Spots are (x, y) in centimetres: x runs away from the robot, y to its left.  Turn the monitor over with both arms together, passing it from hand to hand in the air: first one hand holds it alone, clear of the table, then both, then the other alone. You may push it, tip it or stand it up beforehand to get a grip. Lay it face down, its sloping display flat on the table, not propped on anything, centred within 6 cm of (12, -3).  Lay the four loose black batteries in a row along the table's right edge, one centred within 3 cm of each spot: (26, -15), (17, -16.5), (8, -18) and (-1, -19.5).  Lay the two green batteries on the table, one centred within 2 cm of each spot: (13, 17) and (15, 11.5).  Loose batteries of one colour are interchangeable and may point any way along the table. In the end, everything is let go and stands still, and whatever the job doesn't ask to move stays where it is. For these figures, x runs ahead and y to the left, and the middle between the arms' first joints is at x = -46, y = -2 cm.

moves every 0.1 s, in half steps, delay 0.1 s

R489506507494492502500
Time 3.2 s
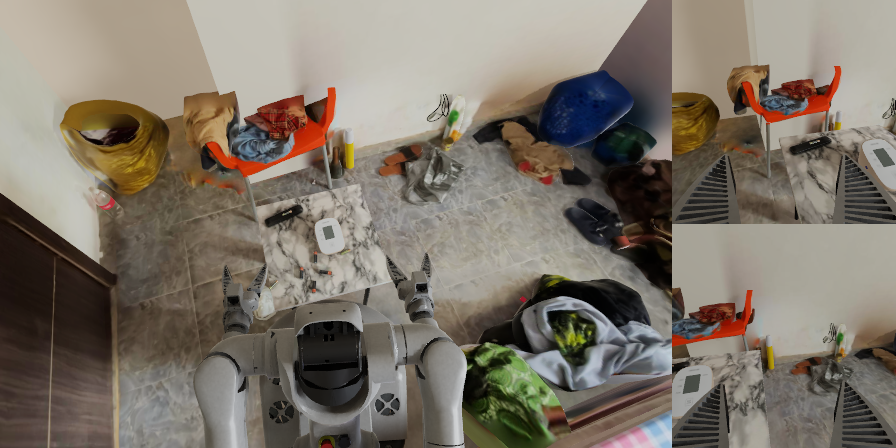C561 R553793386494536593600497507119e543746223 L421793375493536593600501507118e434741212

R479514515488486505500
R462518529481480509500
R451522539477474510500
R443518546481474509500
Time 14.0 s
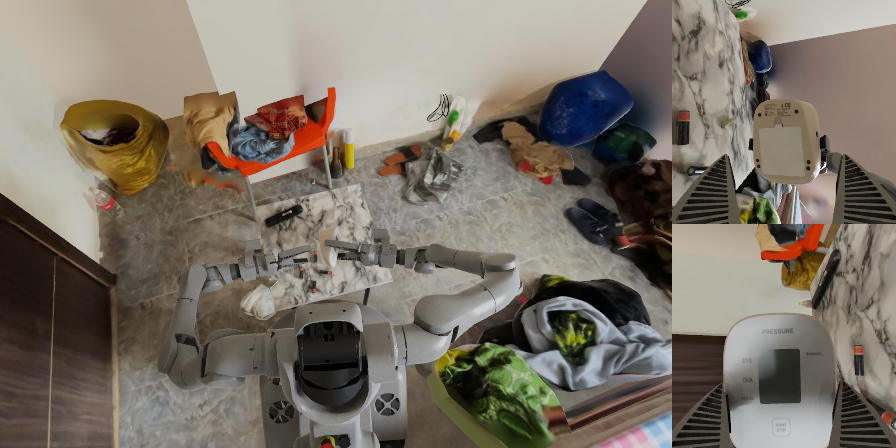C561 R487815400403515518516598505116e607743337 L472813394595512530515401493118e381766299

R499496488495500516490 L503500516495506490500
R497496490495500514490 L505498510495506490500e498480554
R497496490497500512490 L503498510497504490500e496476550
R497496490497500514490 L495496520499502490500
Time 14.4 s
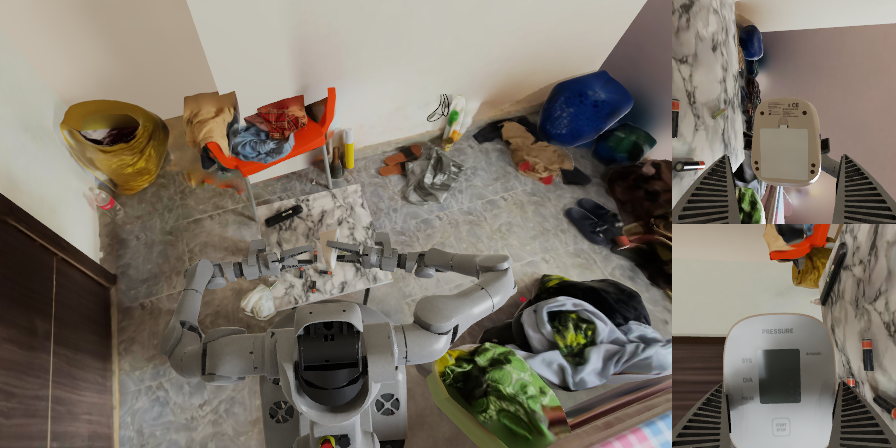C561 R487815399402507518507600503116e605747338 L475814395597505524506400498118e382764309

R499496492495500516490 L501496518497504490500
R497498492495500510490 L503498514496504494500
R496498494 L501494510e502490526
R498494496 L500496504e497490512
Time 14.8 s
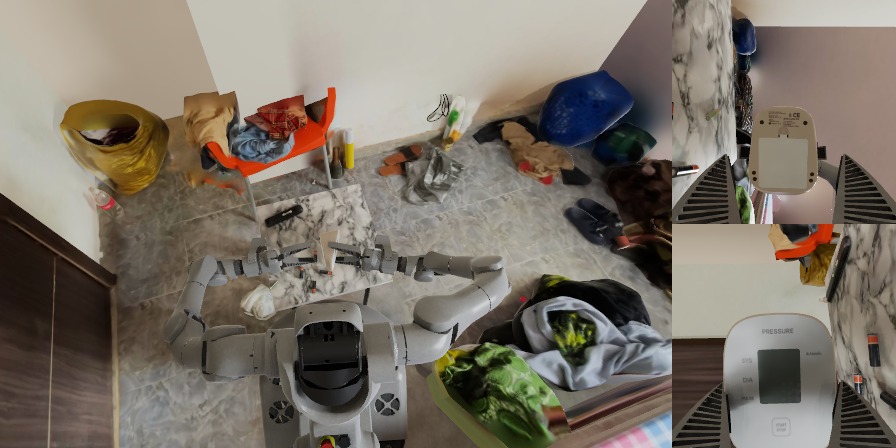C561 R487815398402501518501600501116e603750338 L475814396598500522500400501118e384762317

R498496498 L493496508
R498496498 L498498504
R498496498
R498496498
R498496498
R498496498
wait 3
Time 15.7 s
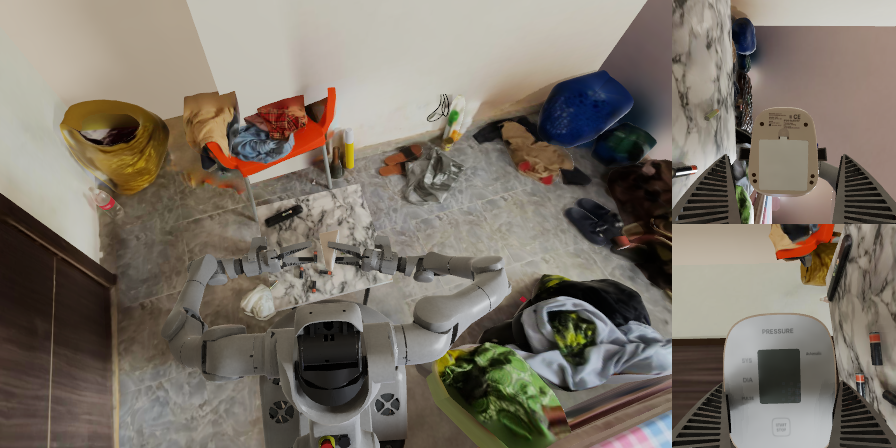C561 R487814397402500518500600501116e603750338 L475813397598500522500400500118e384762318

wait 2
L514500505
L529502510
L535498511
L533496508502502498500
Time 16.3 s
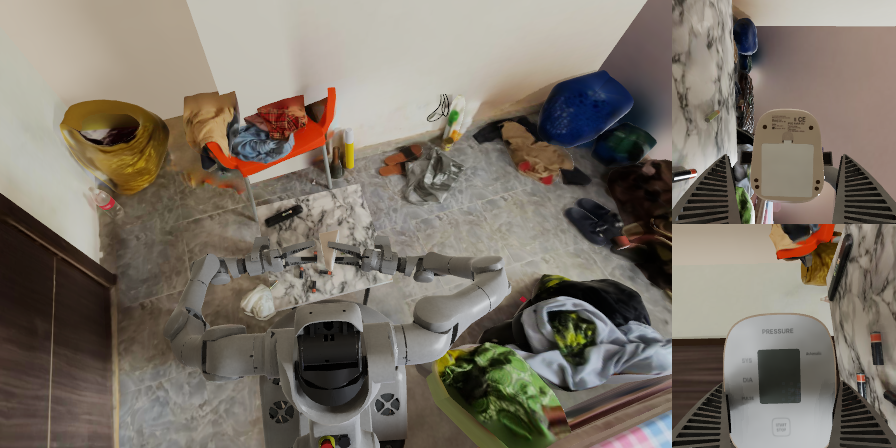C561 R487814397402500518500600501116e603750338 L478815398598501522501400501118e385762319

L528494506e507498515
L520500505
L509498509
L512498505
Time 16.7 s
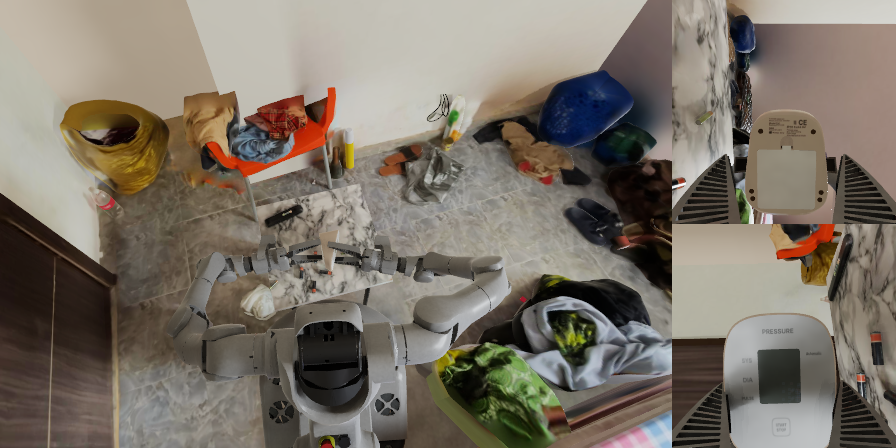C561 R487814397402500518500600501116e603750338 L483814399598500521500400500118e386763321

L514498503
L514498503
L510496503
L508496503502500496500e499492512
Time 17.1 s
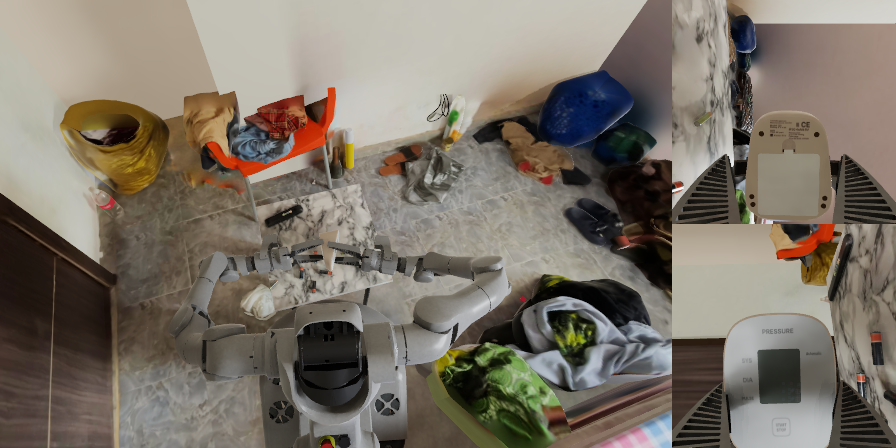C561 R487814397402500518500600501116e603750338 L485815400598500521500400500118e387763322

L510496503e501490516
L499496510
L500496506
L500500500500500500460
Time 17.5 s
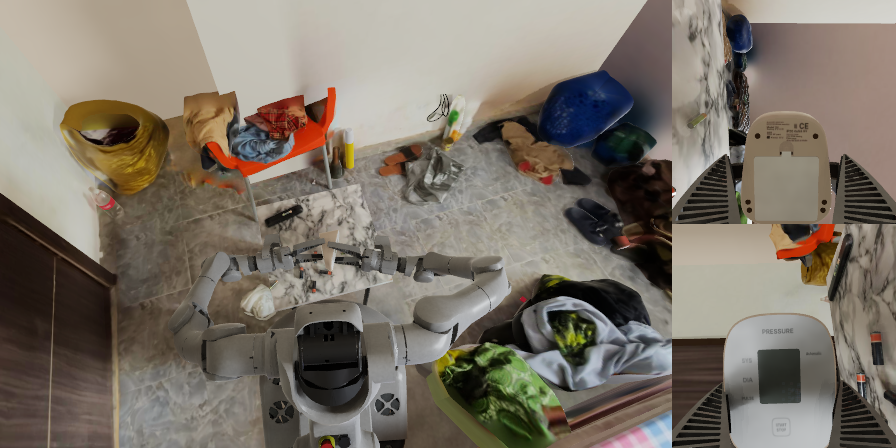C561 R487814397402500518500600501116e603750338 L486814400598498521499400499118e387762323

L500500500500500500460
L500500500500500500460
L500500500500500500460
L500500500500500500460
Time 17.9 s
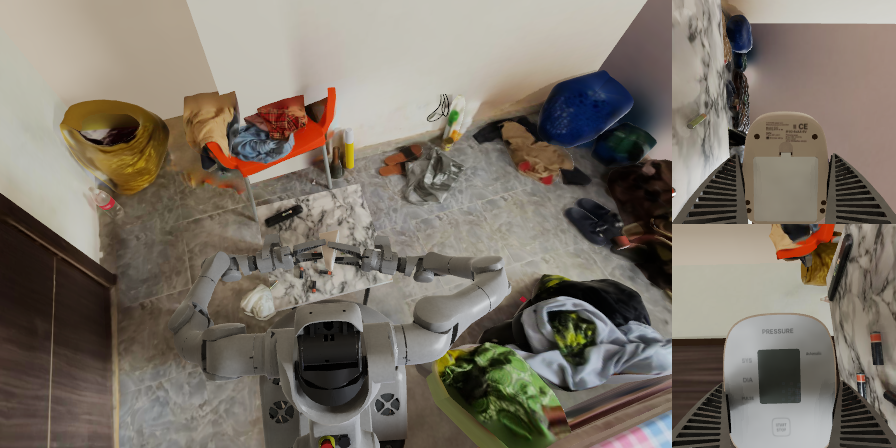C561 R487814397402500518500600501116e603750338 L486814401598498521499400499098e387762323

hold
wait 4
R500500500500500500514
R500500500500500500505
R502500500
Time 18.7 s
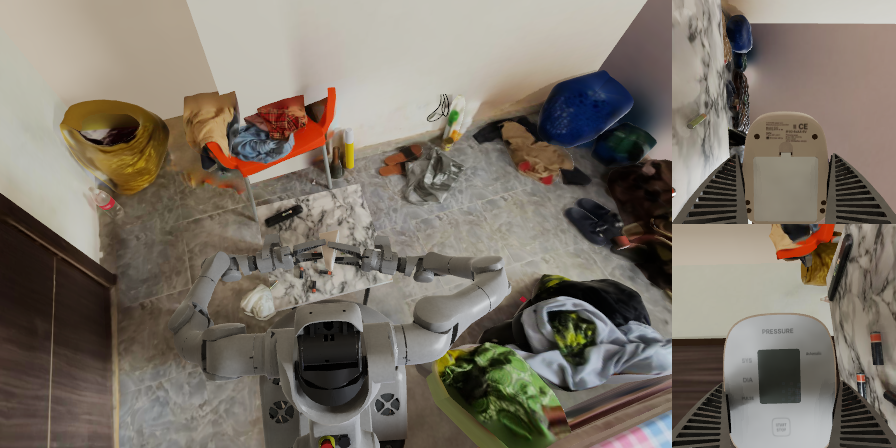C561 R487814397402500518500600501116e603750338 L486814401598498521499400499098e387762323

hold
R512502499
R520502495502500498500
R534506494507496488500
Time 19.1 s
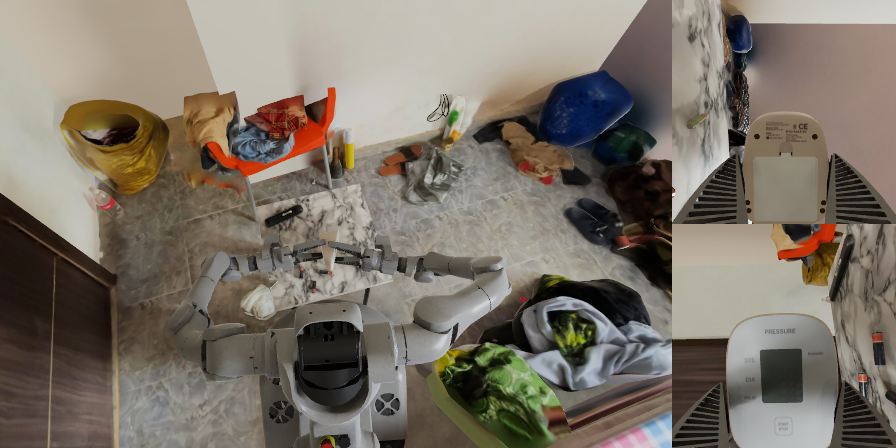C561 R488813397402499518499600501120e604749338 L486814401598498521499400499098e387762323

R543508493511492481500
R554508502518488473500 L502502506503502510490e490484505
R562512507520486469500e525466484 L501504514505502518490e482476503
R563510519520488467460e521468485 L500494530510502527490
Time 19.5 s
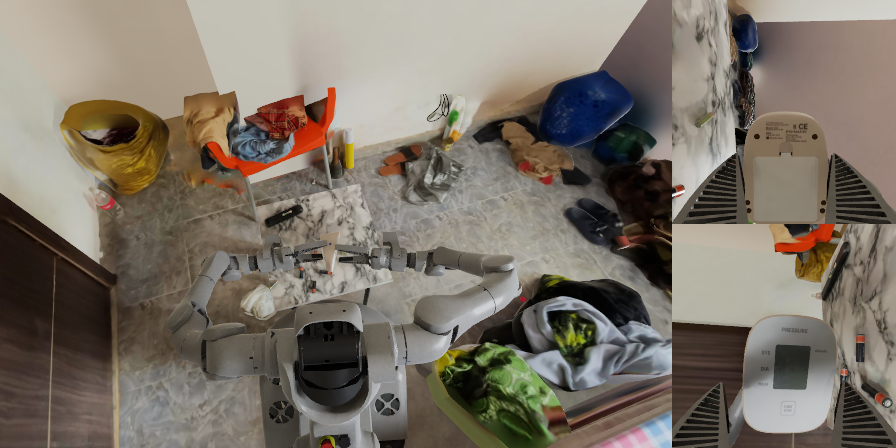C561 R496814396401510511512599511120e607743336 L487816401598504520504400499098e386761324

R565516519520490467460 L502498534512502533490
R562514527522488468475 L503496538511504535490
R558510534522488468500 L505500540511506535490
R555510540520488467500 L507494547512504533490
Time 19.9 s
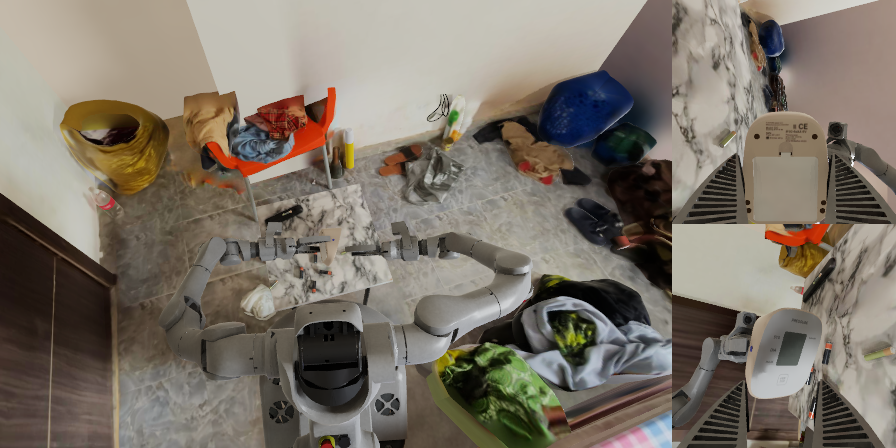C561 R507816399405530505531591527075e611737334 L486819408594527520529405492098e383756325

R555512542520488467500 L508492549512504533490
R555512544522488468500 L511494547512506533490
R555512544522488468500 L510494549512506533490
R553512544522488468500 L513496547512504533490e511466545
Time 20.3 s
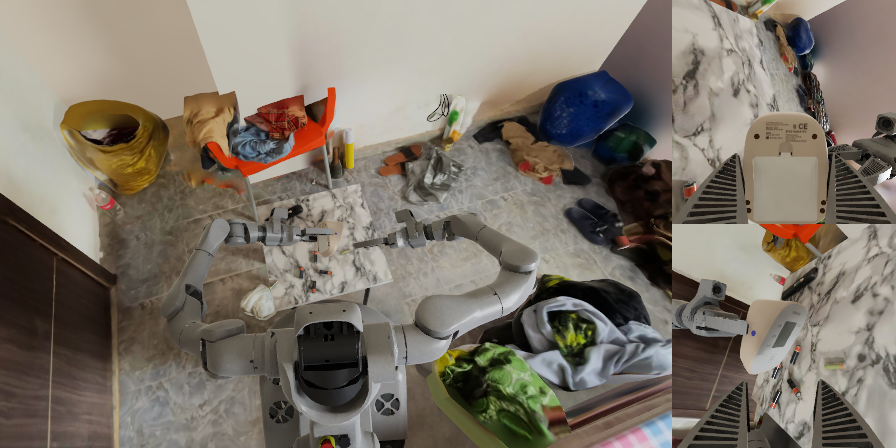C561 R517818406413550502545578543074e611732337 L486822418584550520553417484098e384752331

R553510544522486468500 L513496547514504533490e513464547
R553510544522486468500 L504496556515504535490
R551510546522488468500 L508498555513504535490
R551510546522488468500 L515502545512504533490
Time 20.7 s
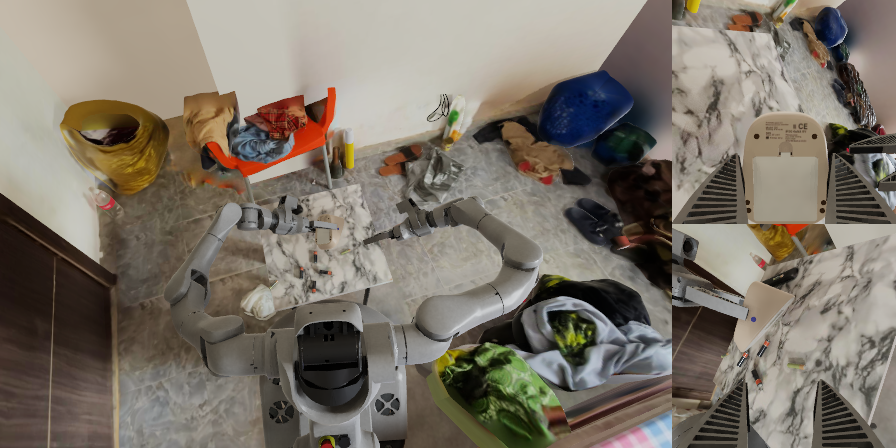C561 R527821413426567503555559559074e611728340 L486825427568569523573436477098e388746340

R551508546522488468500 L513508543512504533490
R551508546522488468500 L513516537512506533490
R553508544522486468500 L511522537511506535490e547476548
R551508542522486470500 L508526531512504533490e545480543
